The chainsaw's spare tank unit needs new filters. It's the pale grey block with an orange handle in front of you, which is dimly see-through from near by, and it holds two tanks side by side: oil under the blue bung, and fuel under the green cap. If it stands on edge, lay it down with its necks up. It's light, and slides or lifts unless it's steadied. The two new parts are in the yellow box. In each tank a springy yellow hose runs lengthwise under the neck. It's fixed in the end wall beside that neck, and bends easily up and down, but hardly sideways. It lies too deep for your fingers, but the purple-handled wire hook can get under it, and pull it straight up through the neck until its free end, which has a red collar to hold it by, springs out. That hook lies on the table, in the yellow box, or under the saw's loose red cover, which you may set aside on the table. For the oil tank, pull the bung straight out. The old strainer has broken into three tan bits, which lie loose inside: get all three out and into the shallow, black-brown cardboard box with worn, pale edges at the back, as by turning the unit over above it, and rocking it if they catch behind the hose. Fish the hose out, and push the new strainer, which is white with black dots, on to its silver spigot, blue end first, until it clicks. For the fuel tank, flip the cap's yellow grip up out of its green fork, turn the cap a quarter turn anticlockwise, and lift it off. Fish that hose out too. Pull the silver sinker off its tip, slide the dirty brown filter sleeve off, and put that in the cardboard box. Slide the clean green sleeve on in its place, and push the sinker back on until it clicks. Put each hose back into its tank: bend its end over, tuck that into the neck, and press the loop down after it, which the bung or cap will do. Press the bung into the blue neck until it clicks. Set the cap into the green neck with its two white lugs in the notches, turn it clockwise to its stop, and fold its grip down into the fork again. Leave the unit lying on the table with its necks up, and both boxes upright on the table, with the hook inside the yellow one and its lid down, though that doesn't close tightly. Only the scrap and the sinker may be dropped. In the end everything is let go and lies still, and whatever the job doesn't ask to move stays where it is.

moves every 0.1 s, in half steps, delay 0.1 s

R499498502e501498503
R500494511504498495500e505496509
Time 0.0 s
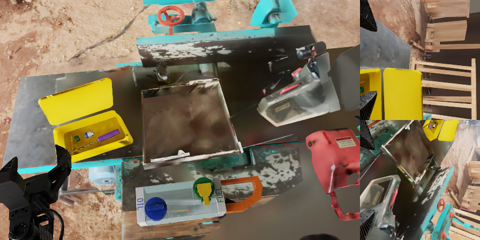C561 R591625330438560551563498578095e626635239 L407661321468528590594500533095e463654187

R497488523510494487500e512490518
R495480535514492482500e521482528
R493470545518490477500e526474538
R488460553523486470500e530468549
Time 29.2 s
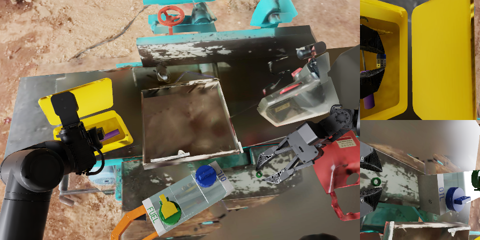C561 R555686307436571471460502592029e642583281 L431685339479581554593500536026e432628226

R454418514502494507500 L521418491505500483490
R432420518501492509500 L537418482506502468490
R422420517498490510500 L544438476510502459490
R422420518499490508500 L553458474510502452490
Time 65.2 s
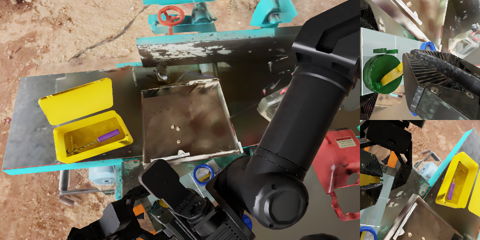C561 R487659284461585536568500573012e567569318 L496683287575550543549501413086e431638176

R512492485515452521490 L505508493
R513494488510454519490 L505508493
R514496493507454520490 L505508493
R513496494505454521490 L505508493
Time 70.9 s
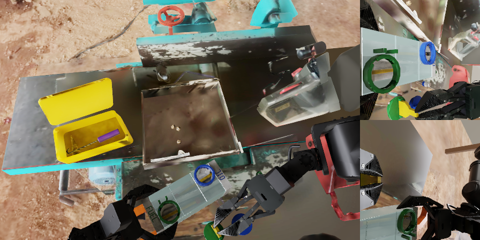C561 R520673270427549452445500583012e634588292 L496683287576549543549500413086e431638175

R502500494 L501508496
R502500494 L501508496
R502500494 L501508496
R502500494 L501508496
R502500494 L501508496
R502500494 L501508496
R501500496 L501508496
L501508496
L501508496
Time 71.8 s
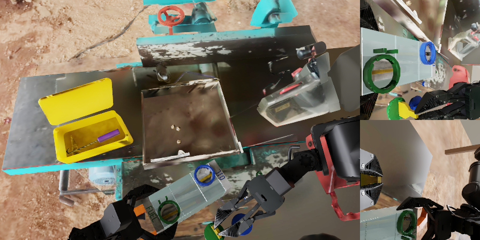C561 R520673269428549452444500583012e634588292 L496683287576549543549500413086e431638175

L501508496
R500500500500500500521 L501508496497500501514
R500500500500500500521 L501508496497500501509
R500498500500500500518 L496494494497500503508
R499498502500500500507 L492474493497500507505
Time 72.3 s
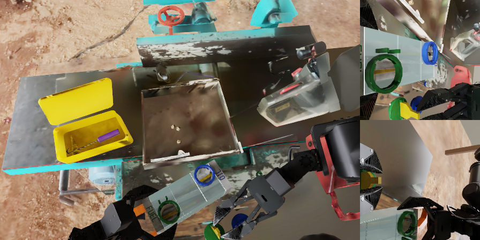C561 R521674269428549451444500583027e634588292 L496684286575551542549499413091e430638176

L484452492496500511500
R497496503 L481438488495500513500
R497496503 L478432489496500516500
R497496503 L480432490495500517500
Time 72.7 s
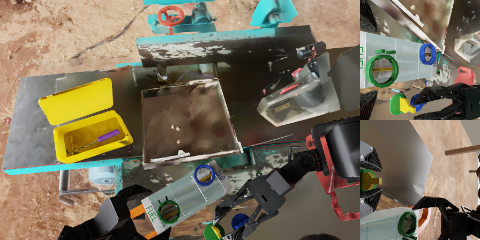C561 R521674269428549451444501583031e634588292 L492676284570559540551499414094e426634176

R497496503 L486442492495500513500
R497496503 L489450496498500510500
R497496503 L494474498
R497496501 L502488501
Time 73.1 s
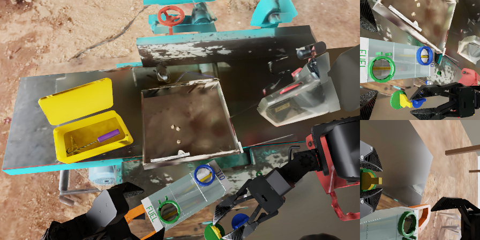C561 R521674269428549451444501583031e634588292 L488666282563567539552500415094e422631180

L505498498
L505498498
L505498498
L505498498
L505498498
L504500500
L503500499
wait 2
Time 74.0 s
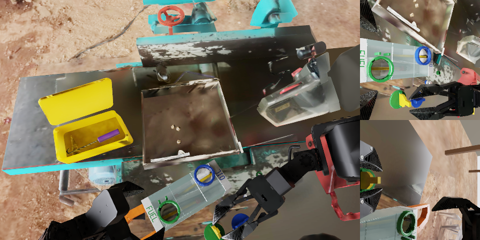C561 R520673269428549451444500583031e634588292 L488665282563567539552500414094e421630181

R500482500 L487500521499502504460
R500464500 L472498543495502507460
R492436510500500504500 L450496577496500511460
R484418518500498506500 L438494596496500516460
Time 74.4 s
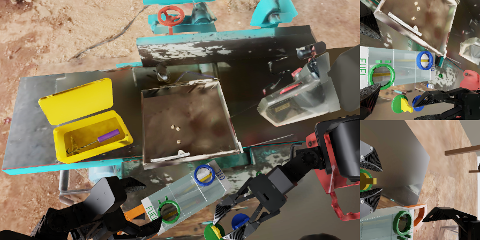C561 R520668269428549451444501583031e635586290 L485666287562570536551499414068e420629188

R462420547497496512500 L431494604495500517464
R441428573495494517500 L431492604493502517474
R432440585495494517500 L431494604493502517485
R431442582493492519500 L432494606495500517494
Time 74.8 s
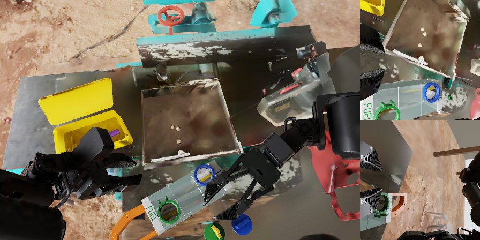C561 R514654276426541447442500582031e634585292 L473665304555577532550500413029e418625206

R431444582493492519500 L430506601492500520500
R429446582493492517500 L429516597490502524500
R430444580493492517500 L428532590488502530500
R430444580493492519500 L428544583485502533500
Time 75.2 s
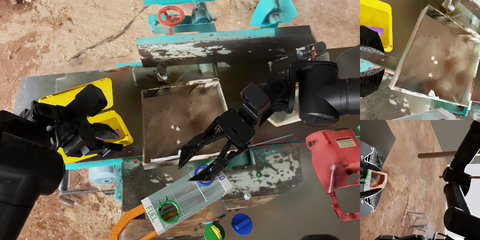C561 R498640295424526441438497578031e619586305 L457668326542587525548502412024e422614227

R442456565494494515500 L442542565487502527500
R453470548496496511500 L452532550491502522500
R475486525498496506500 L471518525495500513500
R491500507 L490506509
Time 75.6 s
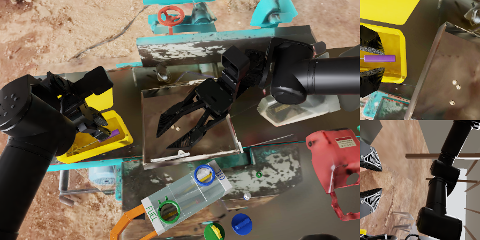C561 R488631307424516437436493576031e607588312 L447675338527595518546504411024e431607242

R498504499
hold
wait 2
L501510503
L505520504
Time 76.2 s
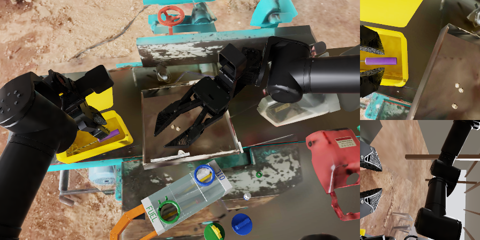C561 R488631308424515436435493576031e605589312 L446676339526595518546504411024e432607244

L509534506
L511544504
L511542504
L510536502
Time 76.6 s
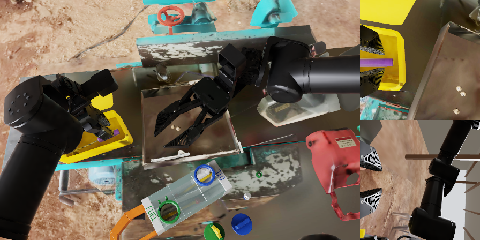C561 R488631308424515436435493576031e605589312 L448682341526595518546504411024e435608245

L507530503
L506528500
L506522500
L504518500
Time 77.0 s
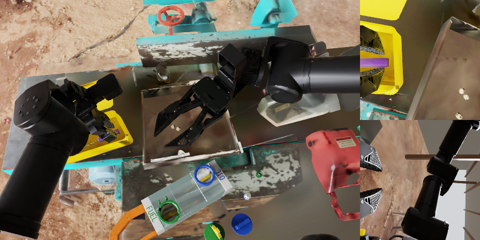C561 R488631308424515436435493576031e605589312 L449687342526595518546504411024e438610247

L502512501
L501506498
hold
hold
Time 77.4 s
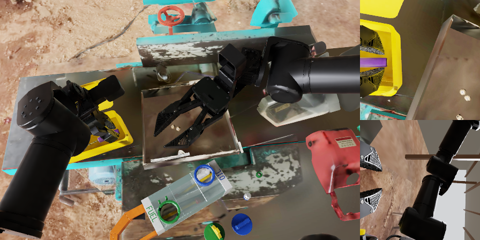C561 R488631308424515436435493576031e605589312 L450688342526595518546504411024e439610247

L499504497
L499504497
hold
hold
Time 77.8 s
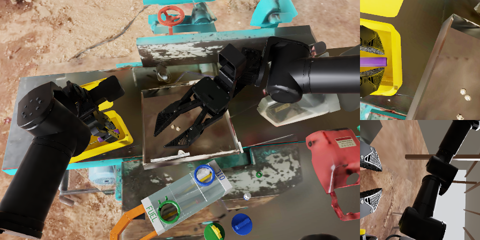C561 R488631308424515436435493576031e605589312 L450689342526595518546504411024e439611247

hold
L500502500500500500475
L500502500500500500475
L498502499500500500483
L498502499498500499484
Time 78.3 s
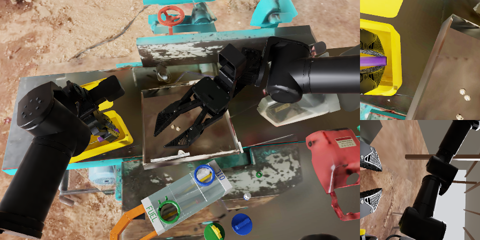C561 R488631308424515436435493576031e605589312 L450688342526595518546504411017e439611247

L498502499498500499484
hold
hold
hold
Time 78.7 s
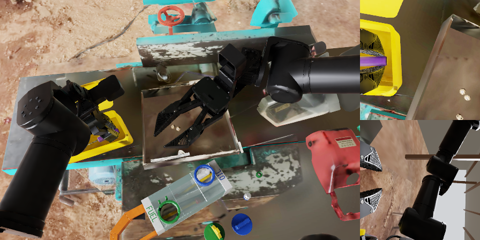C561 R488631308424515436435493576031e605589312 L450688342526595517546503411017e439610247

hold
L499486497
L499472497
L501444503
L502426505
L505404504507504488490
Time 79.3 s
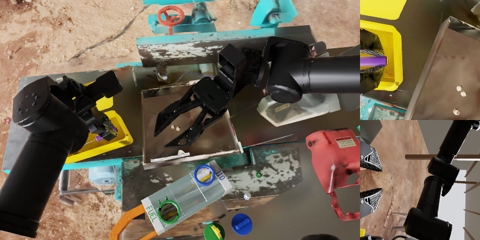C561 R488631308424515436435493576031e605589312 L450682341526595516546502411017e436609246

L507392498511504477490
L505382493517504464490
L513376488520506456490
L508378484519506452490
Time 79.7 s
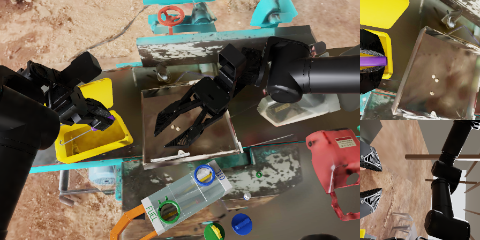C561 R488631308424515436435493576031e605589312 L452661339545587522543500410017e428606241

L513380484519508452490
L511386483519506452490
L515390478519506452490
L523420459519506452490
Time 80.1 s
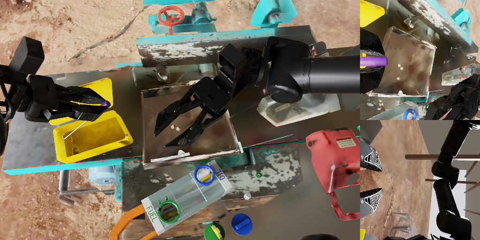C561 R488631308424515436435493576031e605589312 L456637335573562529538498408017e422608232

L531448443519506452490
L538482425517506451490
L544498416517506451490
L546508411515506452490
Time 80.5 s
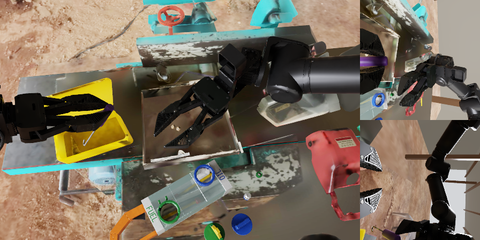C561 R488631308424515436435493576031e605589312 L463627323591529531533499406017e421619220

L548508411515508452490
L552506413517508451490
L555504414517506451490
L560500451508504469490
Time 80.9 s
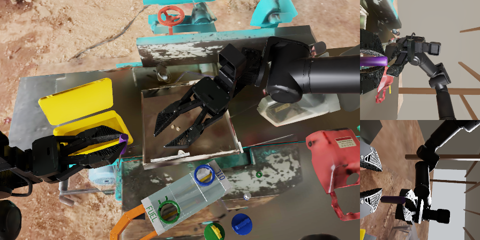C561 R488631308424515436435493576031e605589312 L473626306596492527528501404017e426634205

L562496490503502488490
L538488502
L513496499
hold
